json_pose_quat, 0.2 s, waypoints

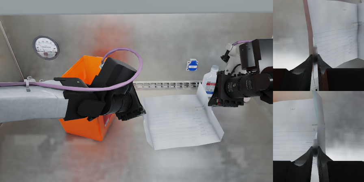R 296 -246 190, 69 21 -69, 7 -97 -23, 9. L 265 -15 183, 69 -43 -58, -7 -84 54, 8. Camera -143 1 593, 78 0 -63, 0 -100 0
{"right": {"position": [0.296, -0.246, 0.190], "rotation": [0.121, -0.918, 0.012, -0.377], "gripper": 0.009}, "left": {"position": [0.265, -0.015, 0.183], "rotation": [0.276, 0.885, 0.075, 0.367], "gripper": 0.008}}

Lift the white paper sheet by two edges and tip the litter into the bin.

{"right": {"position": [0.285, -0.270, 0.146], "rotation": [0.084, -0.941, -0.003, -0.328], "gripper": 0.000}, "left": {"position": [0.256, -0.017, 0.142], "rotation": [0.220, 0.914, 0.091, 0.328], "gripper": 0.000}}
